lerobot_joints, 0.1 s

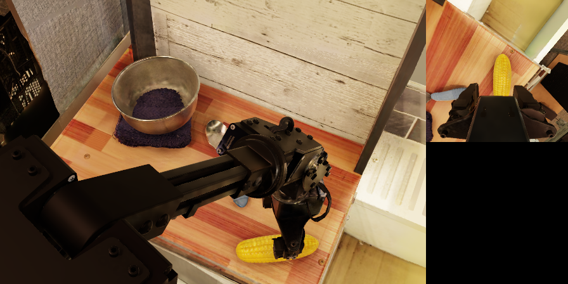R joints -18 7 34 -1 48 39, 259 -86 64, 3 0 -100, -84 -55 -3, 51. Camera 4 -128 615, 49 24 -84, 43 -90 0
{"j1.pos": -17.7, "j2.pos": 7.0, "j3.pos": 33.7, "j4.pos": -0.7, "j5.pos": 47.9, "j6.pos": 38.6, "grip.pos": 91}

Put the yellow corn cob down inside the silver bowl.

{"j1.pos": -19.1, "j2.pos": 7.7, "j3.pos": 33.7, "j4.pos": -1.0, "j5.pos": 47.5, "j6.pos": 37.7, "grip.pos": 93}
